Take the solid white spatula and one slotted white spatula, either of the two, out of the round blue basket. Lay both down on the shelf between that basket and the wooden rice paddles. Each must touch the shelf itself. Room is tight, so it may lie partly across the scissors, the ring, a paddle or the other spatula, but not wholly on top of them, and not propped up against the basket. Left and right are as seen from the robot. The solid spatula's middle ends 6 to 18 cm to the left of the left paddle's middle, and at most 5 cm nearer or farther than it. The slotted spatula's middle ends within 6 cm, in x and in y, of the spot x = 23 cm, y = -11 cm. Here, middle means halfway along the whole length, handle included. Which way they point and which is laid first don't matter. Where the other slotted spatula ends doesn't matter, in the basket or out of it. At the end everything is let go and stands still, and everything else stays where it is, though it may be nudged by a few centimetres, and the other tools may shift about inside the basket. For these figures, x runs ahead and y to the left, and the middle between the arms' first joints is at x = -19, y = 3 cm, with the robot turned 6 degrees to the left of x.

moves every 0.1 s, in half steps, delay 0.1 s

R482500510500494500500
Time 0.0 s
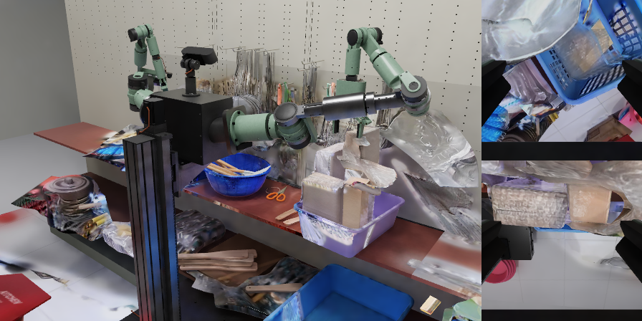C520 R593615603502600502577500436077e626571549 L406615787518597514519511402077e370593815

R459496522501486501500
R430494538501478501500
R409494551501472501500
R395498559501464499500
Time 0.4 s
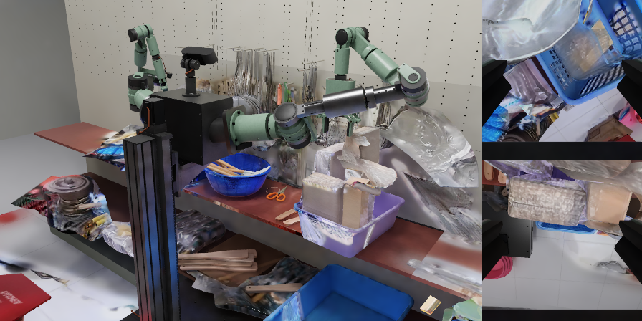C520 R582615608502600502583500445076e627564558 L406615787518597515519511402077e370593815

R386502568501460499500
R391512578503458497500e456394611
R397520583504460496500e439396606
R407528590504460493500
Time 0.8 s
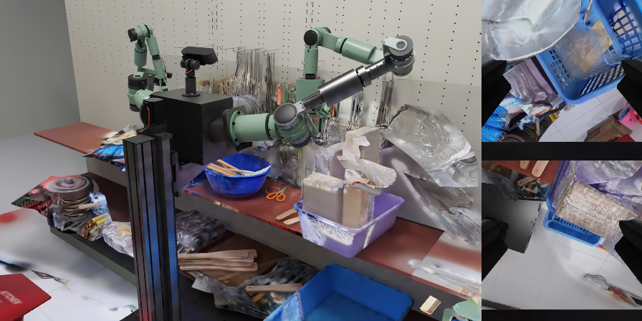C520 R559616624503600505595499470076e621545582 L406615787518597514519511402077e370593815

R411536595504458493500
R414542597506458491500
R417546597506458491500e418464636
R417546597504458493500e413478627
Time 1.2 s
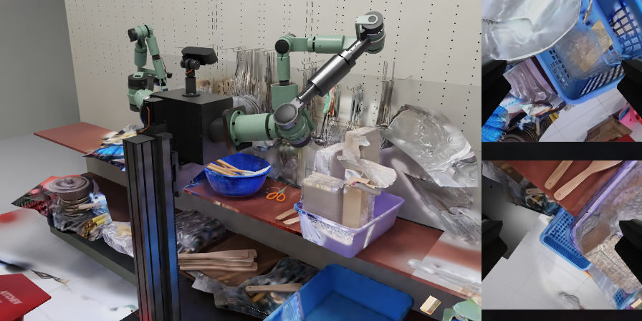C520 R542625644508599511600492500076e607532611 L406615787518597514519511402077e370593815

R417548597504458493500
R421552599504458490500
R424554599504460490500
R431560600504460490500
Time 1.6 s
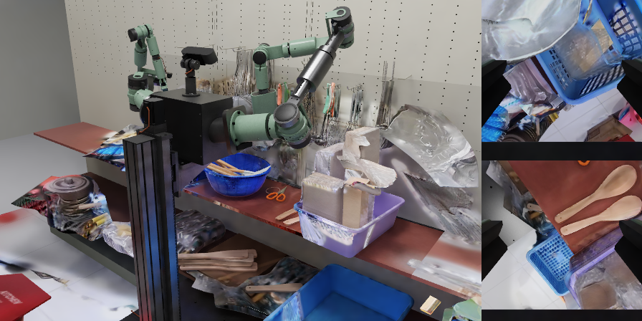C520 R526635666511598518594484530076e589532637 L406615787518597514519511402077e370593815

R435564601504460490500
R441568601501460490489
R448572600501462490489
R458578601503464489481
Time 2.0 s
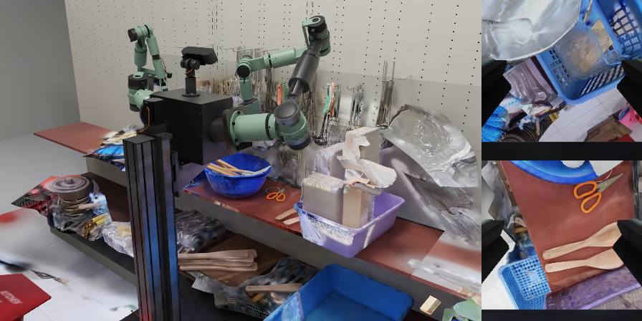C520 R514648688513596525579474556070e574542657 L406615787518597514519511402077e370593815

R465582599503464489490
R472586598503466489486
R476588599503466486491
R479584591501468487486
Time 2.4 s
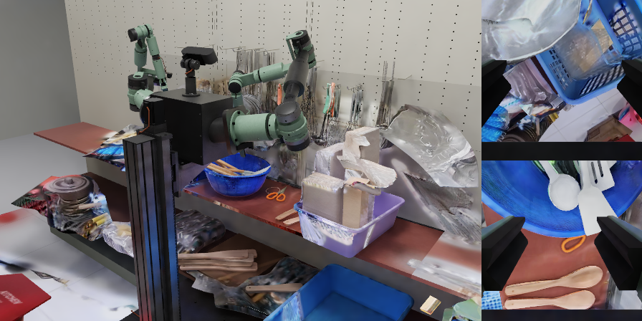C520 R508665711516594531557465574049e564556669 L406615787518597514519511402077e370593815

R480578584501472490493
R484560562501480493492
R486542543500486494500e486554520
R490522521500492497500e496536513
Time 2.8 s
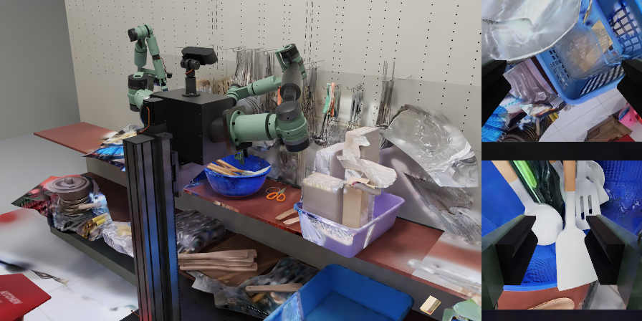C520 R505679727517592536540460583036e557568676 L406615787518597514519511402077e370593815

R493510504
R494504500
R494502500
R494502500
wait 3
R497512509500498506500
R496526518502496510500
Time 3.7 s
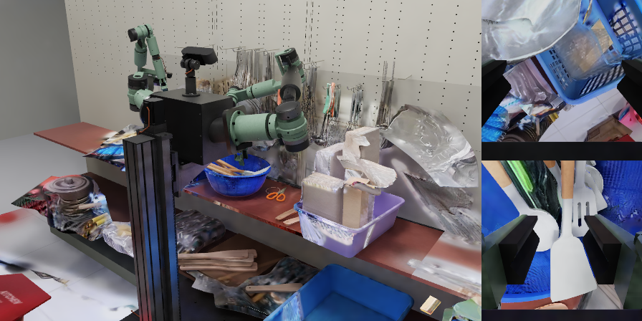C520 R503682728516592536537460584035e557572677 L406615787518597514519511402077e370593815

R496540530503494514500
R495550537503492517500
R496548533502494516500e544562501
R496544527502496513500e537560499
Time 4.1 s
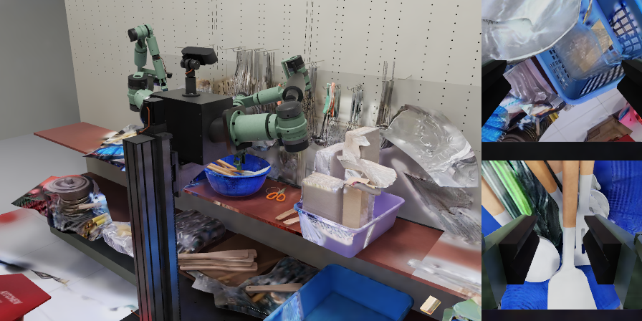C520 R501690735504592538537463585035e563580678 L406615787518597514519511402077e370593815

R499538521500498508500
R499534516
R499530513
R499526510
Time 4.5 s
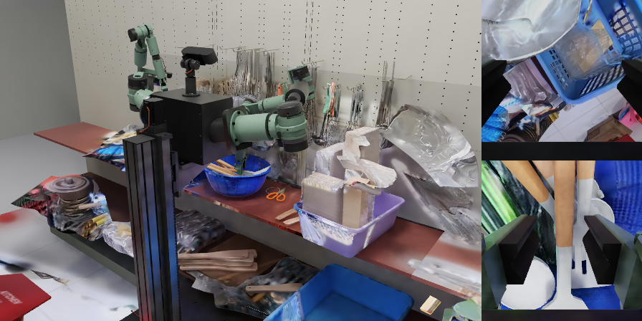C520 R502698740499592539538465585035e567589678 L406615787518597514519511402077e370593815

R499514504501500501465
R500504500500500500465e506512500
R501502501500500500478
R500502500500500500486
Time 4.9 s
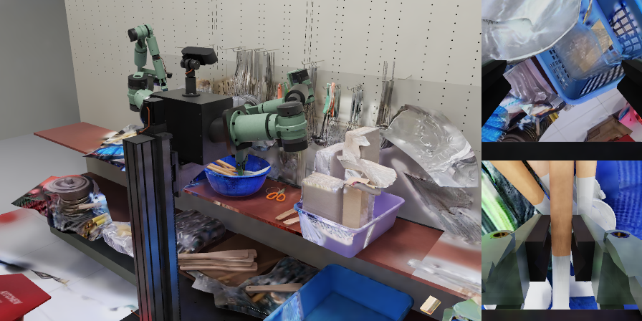C520 R502700741499592539538464585015e567592678 L406615787518597514519511402077e370593815

R500500500500500500486
R500500500500500500486
hold
hold
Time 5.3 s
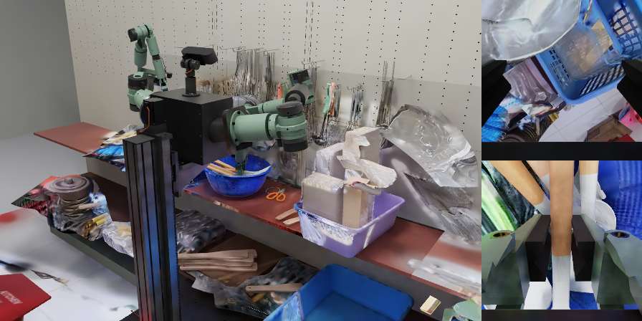C520 R502700741499592539538464585014e567593678 L406615787518597514519511402077e370593815

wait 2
R505490489
R512478476
R516468466
R518464462
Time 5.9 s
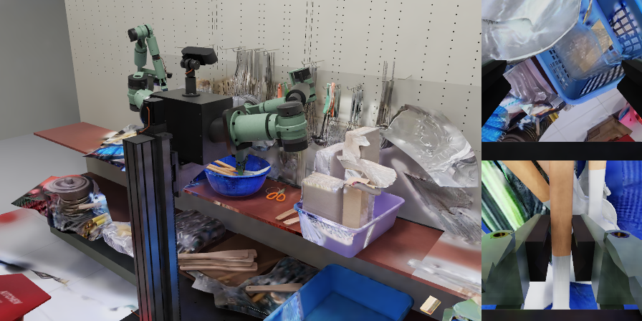C520 R502698737498592539537465586014e569590677 L406615787518597514519511402077e370593815

R516454455500504500490
R513446446500506500490
R520444436501516501490
R527448432500526503490
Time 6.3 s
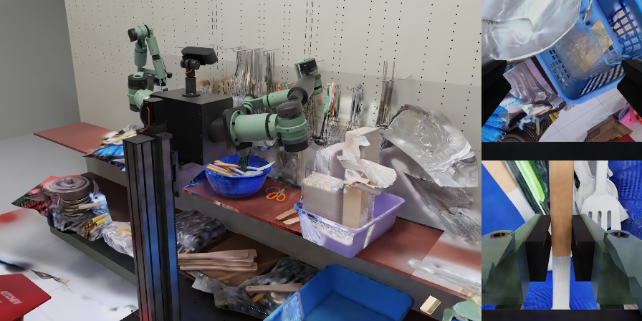C520 R506688725500592539542465584014e574581675 L406615787518597514519511402077e370593815

R535466439499536504490e518476487
R540482444497544506490e517490491
R540492450497544506490
R540496456497544506490
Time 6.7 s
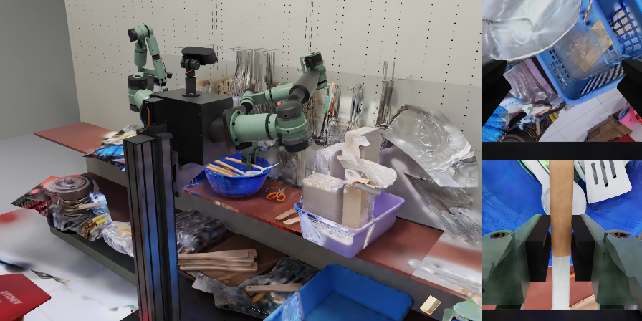C520 R514682712507593537566468568014e578575672 L406615787518597514519511402077e370593815

R538498458497544506490
R539500460497546506490
R538504464499546507490
R535506467500544508490
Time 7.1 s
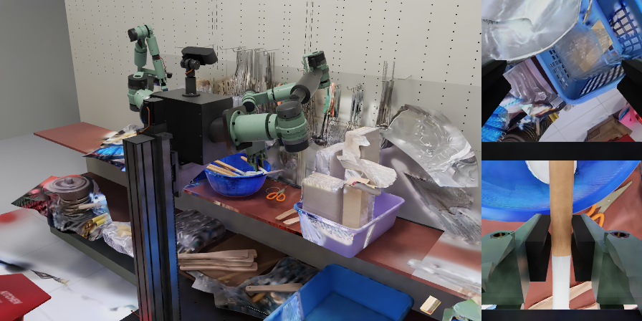C520 R522682703515594531587473540014e581575671 L406615787518597514519511402077e370593815

R532510473502544507490
R532512478502546507490
R529516484504546507490
R528518488506546506490
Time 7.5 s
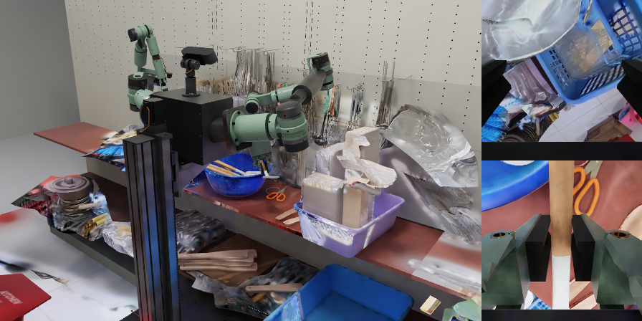C520 R529683698519594527598479506014e584576669 L406615787518597514519511402077e370593815

R527522495507544507490
R524526501509544506490
R524532504509544506490
R520536505510544507490
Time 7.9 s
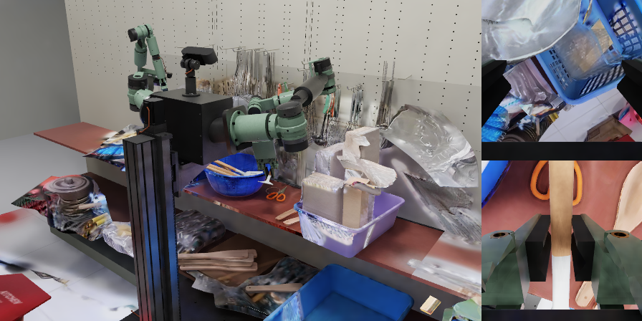C520 R535689697523594525594485470014e586581669 L406615787518597514519511402077e370593815

R520546508510546504490
R520556511510544504490
R513572513509538503490
R510584515507532498490
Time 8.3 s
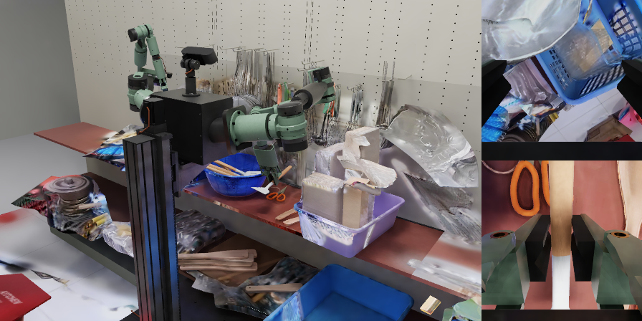C520 R539699700528593524579492439014e586591671 L406615787518597514519511402077e370593815

R506570511504524499490
R500550508501514499490
R500524506500508500490
R500506500
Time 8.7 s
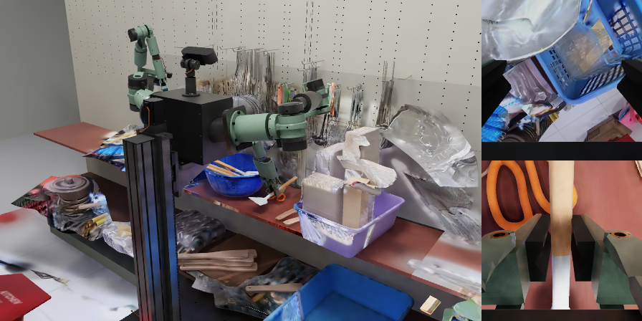C520 R541712702533592522568493427014e582602673 L406615787518597514519511402077e370593815

hold
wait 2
R500510500
R499518501
R499522501501498499490
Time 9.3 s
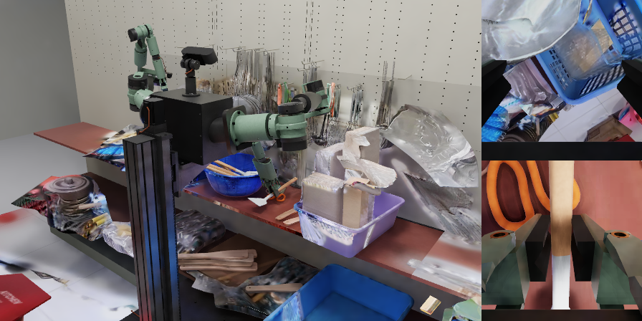C520 R540714702533592522568493427014e582604673 L406615787518597514519511402077e370593815

R500524503
R499524501
R499522501
R499512501500500500514
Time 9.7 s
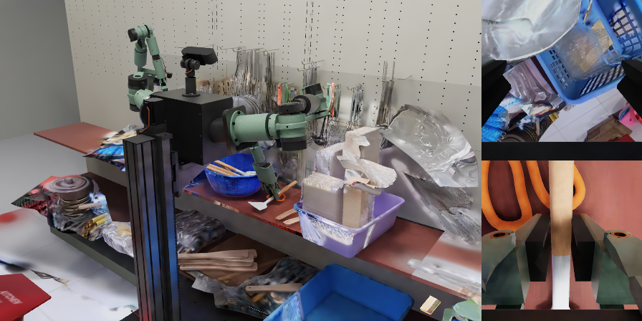C520 R540719703533592523568493427014e581607673 L406615787518597514519511402077e370593815

R500504500500500500513
R499502499500500500512
hold
hold
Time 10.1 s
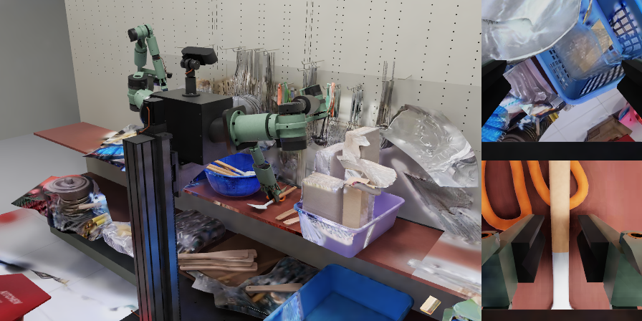C520 R540720703533592523568493427026e580608673 L406615787518597514519511402077e370593815

hold
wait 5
R500478497
R498458493
R496432487500498500500
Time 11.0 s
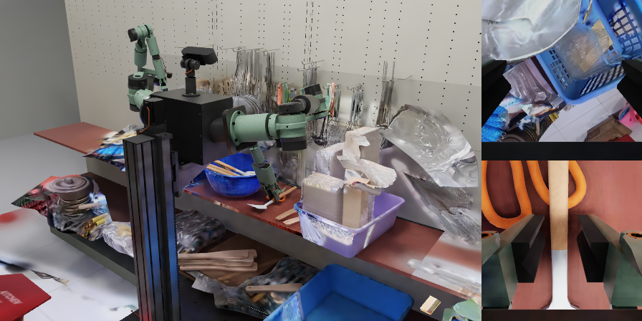C520 R540717702533592523568493427026e581606673 L406615787518597514519511402077e370593815

R493412485499496499500
R486406486494480500500
R477408486489464500500
R473418488487460499500
